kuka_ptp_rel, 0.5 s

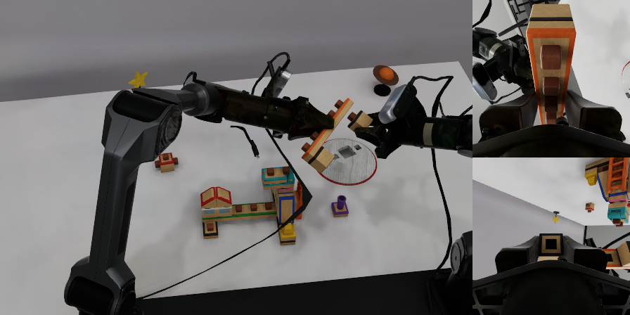R joints -14 92 -29 -78 -52 28, 331 -198 217, 63 65 -44, -75 65 -11, 31. L joints -32 125 -82 -90 58 52, 322 -108 237, -10 -95 -30, 36 25 -90, 31. Camera -489 151 1047, 68 -7 -73, -11 -99 0

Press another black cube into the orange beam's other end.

R: PTP_REL {A1 0.85, A2 0.07, A3 -0.55, A4 0.47, A5 0.56, A6 0.46}
R: GRIP(0.0)
L: PTP_REL {A1 -0.07, A2 0.06, A3 -0.04, A4 0.04, A5 -0.09, A6 -0.27}
L: GRIP(0.0)
